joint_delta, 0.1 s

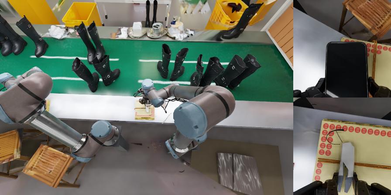R joints 122 -83 132 -139 -90 25, 275 23 40, 0 0 -100, -12 99 0, 30. L joints 147 -53 81 -109 -86 27, 232 940 59, -13 -9 -99, -50 87 -1, 81. Camera -190 13 1007, 48 2 -88, 4 -100 1

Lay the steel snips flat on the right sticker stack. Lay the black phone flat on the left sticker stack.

R500500500500500500470 L532541466477524670460
